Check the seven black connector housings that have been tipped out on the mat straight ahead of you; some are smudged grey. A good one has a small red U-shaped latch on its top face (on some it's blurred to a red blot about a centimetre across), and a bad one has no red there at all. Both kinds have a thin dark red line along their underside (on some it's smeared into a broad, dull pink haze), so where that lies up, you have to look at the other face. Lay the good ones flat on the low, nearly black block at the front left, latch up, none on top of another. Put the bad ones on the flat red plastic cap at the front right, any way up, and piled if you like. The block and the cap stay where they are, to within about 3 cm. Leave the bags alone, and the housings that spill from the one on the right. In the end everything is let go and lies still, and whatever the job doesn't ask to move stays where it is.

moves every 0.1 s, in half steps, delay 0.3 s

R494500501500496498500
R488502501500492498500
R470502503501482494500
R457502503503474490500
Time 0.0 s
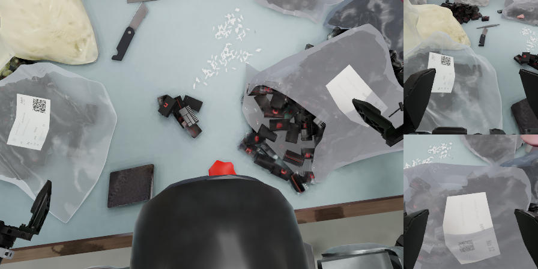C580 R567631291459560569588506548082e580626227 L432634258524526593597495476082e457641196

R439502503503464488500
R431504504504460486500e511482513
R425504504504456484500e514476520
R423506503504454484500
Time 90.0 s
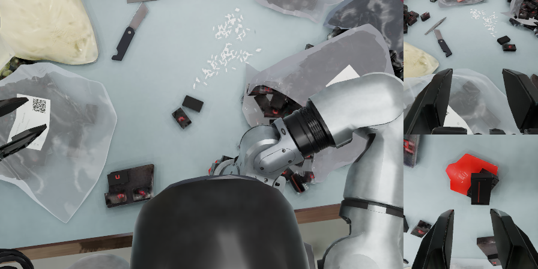C580 R507661259484598512466506406034e550599274 L437635281575539554559498419048e426596223

R458498570494548503500
R458496570496548502505e470510503
R460496566496546502505e470510503
R473494547498534502500
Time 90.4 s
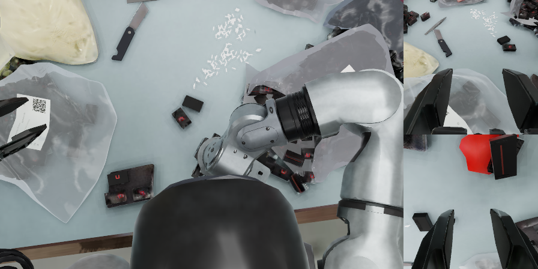C580 R502661269487598513444504418034e546598275 L437635281575539554559498419048e426596223

R477498540498528502500
R478500536500524502500
R476502537500524504500
R482500530500518504500
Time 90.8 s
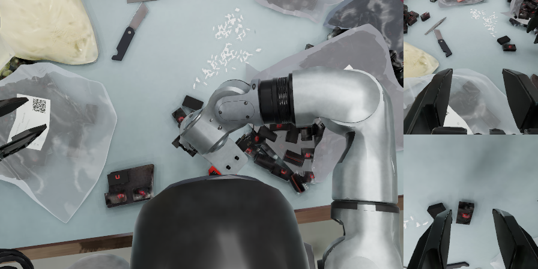C580 R497662276491599513427502431038e542599275 L437635281575539554559498419048e426596223

R487502523500512502500
R488506517500510502500
R488508515500508502500
R490508515500508502500
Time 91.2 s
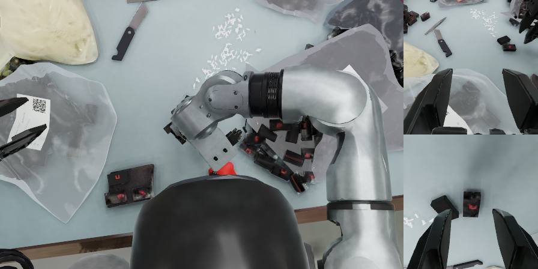C580 R494663281492599513420501440038e539600275 L437635281575539554559498419048e426596223

R492504513502506502500
R495506511
R495510507
R495508507
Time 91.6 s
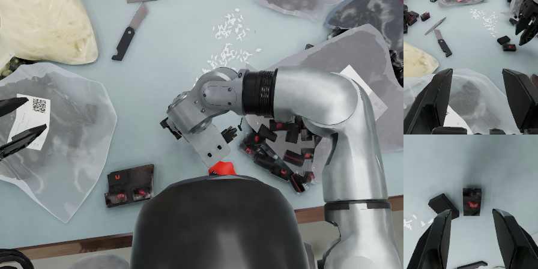C580 R493664282492599513418501443038e538601275 L437635281575539554559498419048e426596223

R495502507
R495498506
R495498506
R498496504
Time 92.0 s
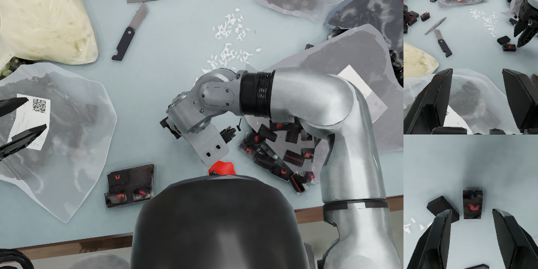C580 R493666283492599513418501443038e537602275 L437635281575539554559498419048e426596223

R498496504
R498496504
R498498504
R498498502
hold
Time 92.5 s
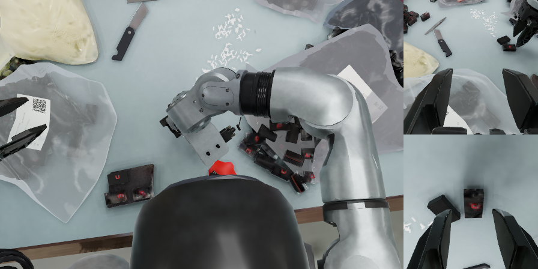C580 R493666283492599513417501444038e537602275 L437635281575539554559498419048e426596223

hold
hold
hold
R500502502
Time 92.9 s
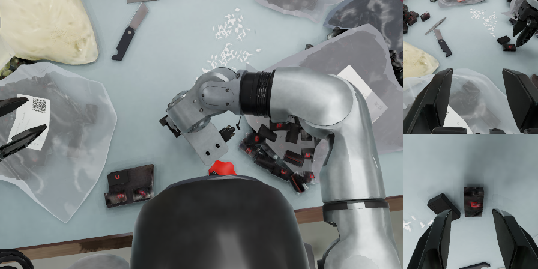C580 R492666284491599514417501444038e537602275 L437635281575539554559498419048e426596223

R498506502500498500500
R498514504
R498520502498494498500
R500526504
R502530504500496498500
R504528504
R504524504
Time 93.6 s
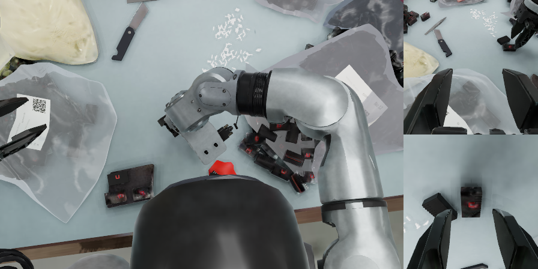C580 R491668284490599513419500442038e536603274 L437635281575539554559498419048e426596223

R502518504
R502514502
R502508500
R502506498
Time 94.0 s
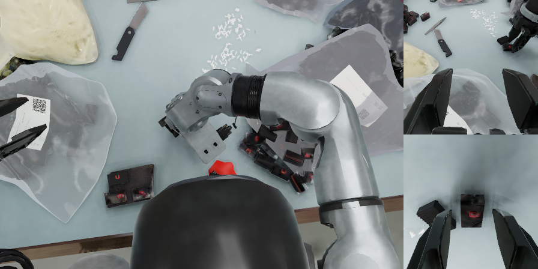C580 R491672285490599513419500441038e534605274 L437635281575539554559498419048e426596223

R504504498
R504504500
R504504498498498498471
R502504500498498498471
R502502498500498500482
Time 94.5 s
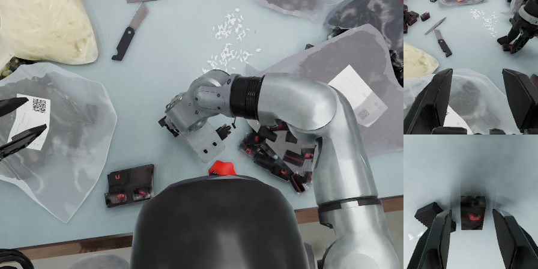C580 R491673285490599514419500441038e534606274 L437635281575539554559498419048e426596223

R500502500500500500488
R500502500500500500488
R502502500500500498488
R502498498
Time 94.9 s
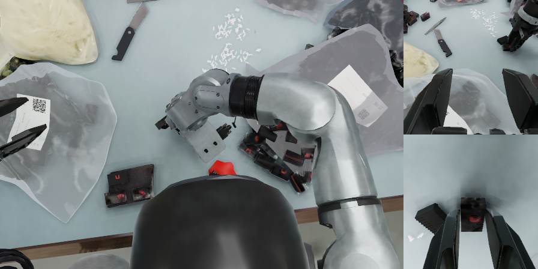C580 R491673285490599513419500441022e534606274 L437635281575539554559498419048e426596223

R500494498
R500484498
R500476498
R493468493500492502490
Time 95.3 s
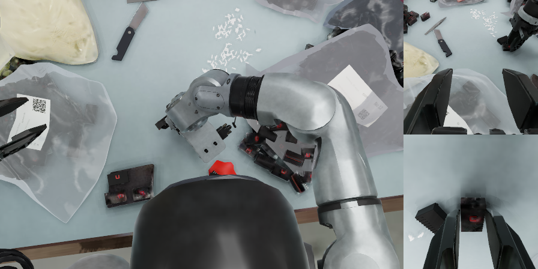C580 R491673285491599514419501441022e534605274 L437635281575539554559498419048e426596223

R485464486498486504490
R480468478498474502490
R477476471498466502490
R474484465500460502490
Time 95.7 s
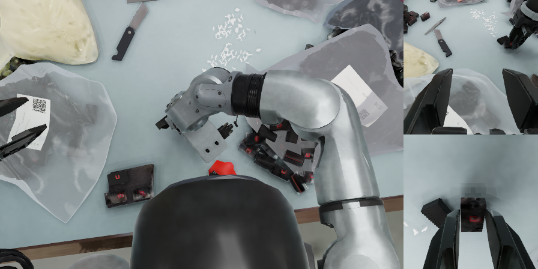C580 R491669284491599514422502438022e534603274 L437635281575539554559498419048e426596223

R474488463500456502490
R472488463500456502490
R472488463500454502490
R472490465500454502490
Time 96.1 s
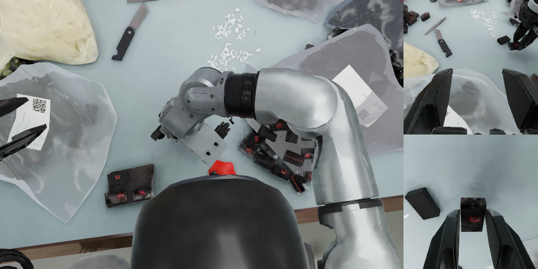C580 R488667279489599510437501423022e531601274 L437635281575539554559498419048e426596223

R474490465500454502490
R474490465502456502490
R474490465502456502490
R474490463500456502490
